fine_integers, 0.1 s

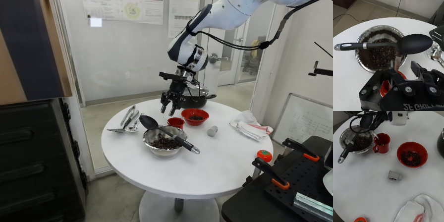R 648 118 144, -15 57 -81, 97 25 0, 47. Camera 27 546 520, 74 -51 -44, -56 -83 1
64811,11794,14352,-15877,-20504,-5223,4744

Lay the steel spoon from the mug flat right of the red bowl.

64797,11821,14388,-15857,-20521,-5196,4752
